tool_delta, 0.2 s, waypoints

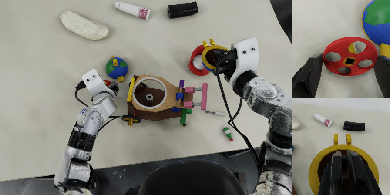R 188 474 315, -33 34 88, 94 1 35, 8. L -139 663 301, -17 74 65, 86 -21 46, 60. Camera 686, 0 93 37, 100 0 0

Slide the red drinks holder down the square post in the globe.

R519468495504505501492 L500500500500500500459
